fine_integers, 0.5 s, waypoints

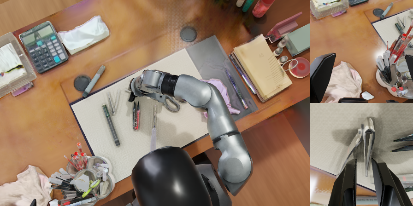R 343 -13 13, 19 25 -95, -74 67 2, 16. L 147 357 254, 74 -36 -58, -42 -91 3, 82. Camera 107 15 944, 18 -8 -98, -42 -91 0
34270,-1286,1286,-11575,26034,2177,1612,14738,35693,25411,25491,-5448,13141,8180

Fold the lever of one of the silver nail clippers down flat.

34501,-1399,3899,-11574,25974,2100,1584,14740,35679,25419,25488,-5457,13141,8180
